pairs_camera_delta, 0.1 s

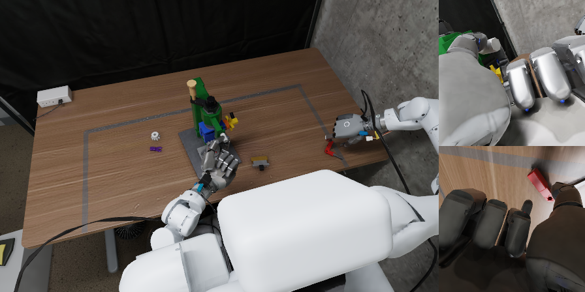R 477 -17 1118, 15 28 95, 87 42 -26, 33, tips -64 -141 233, -60 -184 233, -30 -144 134, -9 -147 131, 10 -154 122. L 16 -27 865, 35 -93 -14, 65 14 75, 10, tips -56 158 219, -57 180 223, -30 153 127, -9 155 124, 10 161 115. Camera 993, 0 -54 -84

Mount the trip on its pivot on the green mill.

R: position x=+0 y=+0 z=+0 rotation rx=+0.0 ry=+0.0 rz=+0.0 grip=+2 thumb thumb_x=+0 thumb_y=+0 thumb_z=+0 index index_x=+0 index_y=+1 index_z=+0 | L: position x=+3 y=+6 z=-4 rotation rx=-0.1 ry=+0.1 rz=+0.0 grip=-10 thumb thumb_x=+0 thumb_y=+0 thumb_z=+0 index index_x=+0 index_y=+0 index_z=+0 ring ring_x=+0 ring_y=+0 ring_z=+0
